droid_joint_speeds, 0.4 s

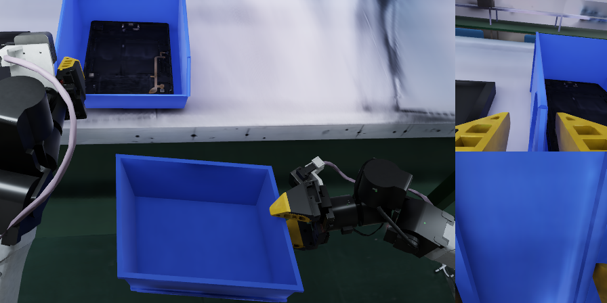R joints 53 79 82 -17 -37 83, 167 -13 422, -2 98 -18, -2 -18 -98, 89. L joints -16 86 128 -48 -15 -7, 372 339 584, 100 -1 -9, 0 -99 10, 33. Camera -123 194 1074, 55 -17 -82, -12 -98 13

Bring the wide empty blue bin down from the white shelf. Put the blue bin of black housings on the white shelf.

[0.02, 0.75, 0.13, 0.53, 0.11, -0.04, 0.23, -0.08, -0.11, 0.07, -0.17, -0.08, -0.02, 0.64]
